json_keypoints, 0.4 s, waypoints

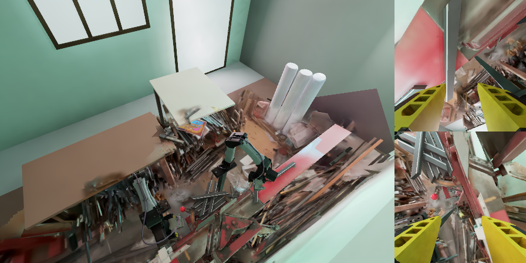R 202 -250 173, 16 47 -87, 94 -35 -1, 70. L 241 392 81, 2 -4 -100, -64 -77 2, 53. Camera 496 -287 1349, -54 36 -76, 55 83 0
{"right": {"points": [182.5, -305.8, 277.0, 160.0, -234.2, 173.1, 244.2, -265.3, 172.3]}, "left": {"points": [238.5, 397.6, 200.5, 217.2, 364.6, 81.5, 263.9, 420.2, 79.9]}}

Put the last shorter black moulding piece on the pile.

{"right": {"points": [182.6, -305.8, 277.0, 159.8, -234.1, 173.2, 244.3, -265.4, 172.1]}, "left": {"points": [248.6, 412.6, 168.5, 227.6, 391.9, 46.6, 287.3, 433.2, 50.9]}}
